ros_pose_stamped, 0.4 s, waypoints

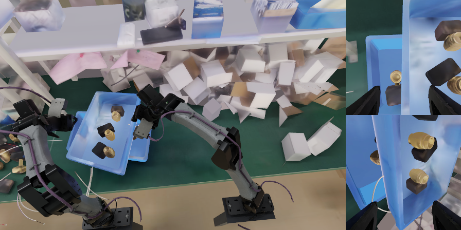R 346 143 251, 21 60 -77, 16 76 63, 55. L 380 448 263, 64 -15 -75, -20 -98 3, 48. Camera -105 14 965, 55 -3 -83, -9 -100 -2
right_pose: {position: {x: 0.3462, y: 0.1427, z: 0.2506}, orientation: {x: 0.109, y: 0.935, z: 0.331, w: 0.071}}
right_gripper: {position: 0.0546}
left_pose: {position: {x: 0.3801, y: 0.4477, z: 0.2627}, orientation: {x: 0.931, y: -0.086, z: 0.351, w: 0.050}}
left_gripper: {position: 0.0480}

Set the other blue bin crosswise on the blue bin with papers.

right_pose: {position: {x: 0.3437, y: 0.1409, z: 0.2638}, orientation: {x: 0.107, y: 0.932, z: 0.339, w: 0.077}}
right_gripper: {position: 0.0551}
left_pose: {position: {x: 0.3803, y: 0.4472, z: 0.2642}, orientation: {x: 0.931, y: -0.087, z: 0.352, w: 0.051}}
left_gripper: {position: 0.0482}
